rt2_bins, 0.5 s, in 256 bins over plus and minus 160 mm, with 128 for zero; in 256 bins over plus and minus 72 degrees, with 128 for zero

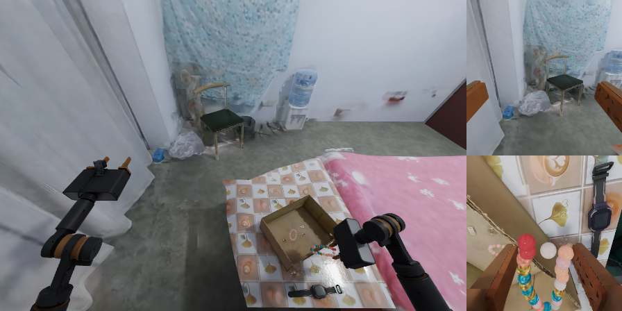R 422 -411 149, 0 16 -99, -99 15 2, 36. L 630 419 462, 100 -1 1, -1 -100 0, 72. Base. Camera 228 -1 875, 72 0 -69, 0 -100 0

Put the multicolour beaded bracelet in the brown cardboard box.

0 226 154 95 127 126 58 142 128 128 128 128 128 128 0 128 128 128
